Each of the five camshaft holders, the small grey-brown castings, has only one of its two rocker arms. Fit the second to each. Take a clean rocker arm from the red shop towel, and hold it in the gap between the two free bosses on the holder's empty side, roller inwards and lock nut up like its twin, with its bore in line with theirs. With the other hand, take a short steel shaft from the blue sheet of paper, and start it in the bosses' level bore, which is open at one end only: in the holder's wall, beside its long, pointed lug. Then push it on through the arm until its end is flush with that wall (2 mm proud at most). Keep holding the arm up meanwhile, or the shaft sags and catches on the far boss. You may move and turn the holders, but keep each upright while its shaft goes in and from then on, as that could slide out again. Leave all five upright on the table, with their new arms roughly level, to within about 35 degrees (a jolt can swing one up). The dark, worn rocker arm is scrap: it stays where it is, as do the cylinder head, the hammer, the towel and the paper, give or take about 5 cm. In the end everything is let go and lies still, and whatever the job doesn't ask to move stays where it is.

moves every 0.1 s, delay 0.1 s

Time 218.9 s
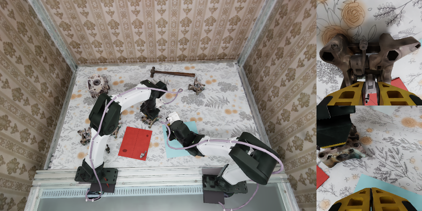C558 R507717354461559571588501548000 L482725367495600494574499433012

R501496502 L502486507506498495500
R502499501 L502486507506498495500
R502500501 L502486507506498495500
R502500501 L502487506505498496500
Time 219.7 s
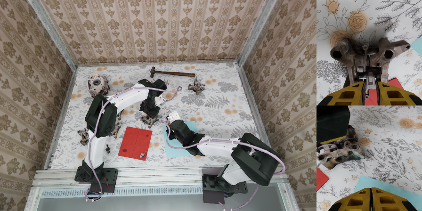C558 R508716355462559571588501547000 L483721368500600499574499433012

L499502501
hold
hold
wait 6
R500499500 L499501500500500501540
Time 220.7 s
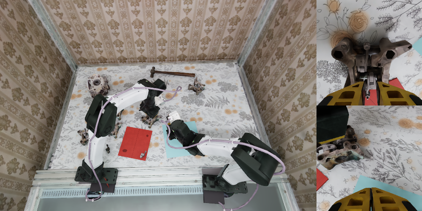C558 R508716355462559572589501546000 L483721368500600499575499434012

R500498499 L499501500500500501540
R500494500500499500500 L499502500500500501540
R501491500499498499500 L499503500500500501527
R505492505497496497500 L499507500500500501518
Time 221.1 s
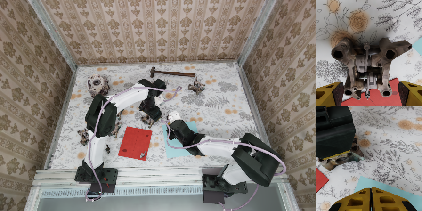C558 R508714355461557572589501546000 L483721368500600499575499434073

R509495511495494495500 L499510500500500501505
R519502523491490492500 L499517501
R526508529487486490500 L498523500
R534512538483484488500 L498526500
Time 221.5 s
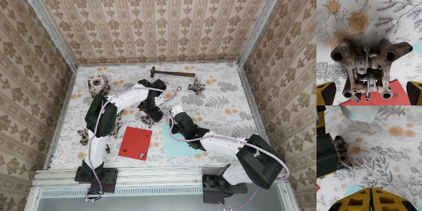C558 R515709365464560571589500545000 L483723368501600500575499434077

R537518541480481486500 L498527501
R538524541477479485500 L499522502
R539526538476478486500 L499517502
R538526535475477487500 L499512502
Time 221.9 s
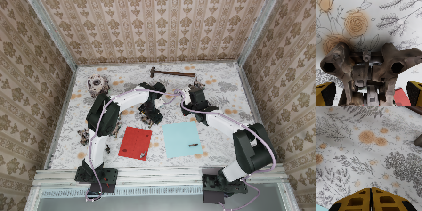C558 R531709387468573561586495551000 L483728369500600499575499434077

R539526532474478488500 L498510501
R539525531473479489500 L497510499
R540525529472480490500 L497510498
R537526524472481491500 L497509498
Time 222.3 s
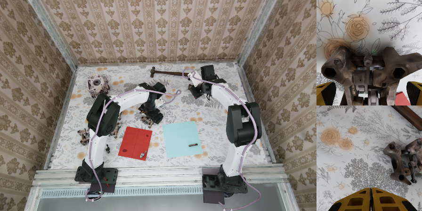C558 R546709409473584546579491561000 L483728369501600500575499434077

R534528518472483493500 L497508499
R525532508475485495500 L497508499
R519535502478488497500 L498506499
R509538487480491500500 L499502500
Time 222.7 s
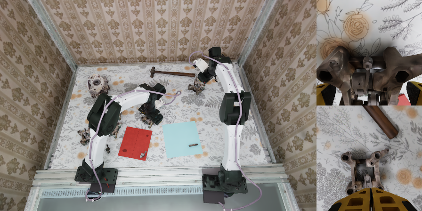C558 R557709426478590537571490569000 L482730369500600499575499434077

R502538480483494501500
R498534475484495502500
R497528478487496503500
R497526481489496503500
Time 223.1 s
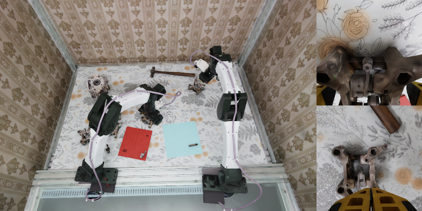C558 R558713426478593531569492572000 L482731368500600499575499434077

R497526483489497503500
R497523483489497503500
R496520485491497503500
R497519487492498503500
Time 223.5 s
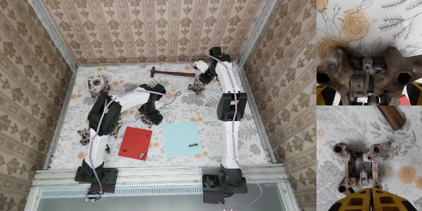C558 R558715424477594527568495573000 L482731368500600499575499434077

R497516490493498503500
R498513493494499502500
R499509495496500501500
hold
